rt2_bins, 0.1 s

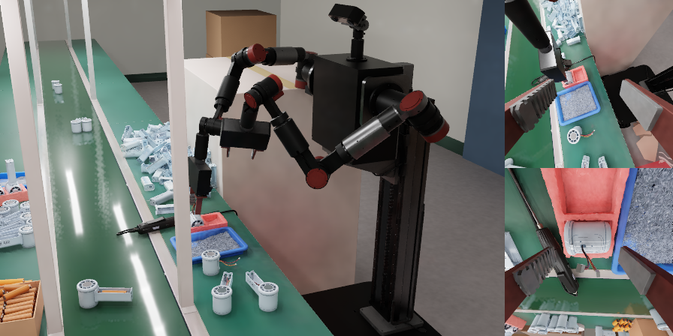R 510 -154 103, 13 -3 -99, -1 100 -3, 70. L 404 28 339, -11 -66 -74, -95 28 -12, 70. Camera 943 1615 903, -32 -88 -34, -94 34 0

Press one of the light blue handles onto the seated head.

0 128 128 128 128 128 128 0 128 128 128 128 128 128 0
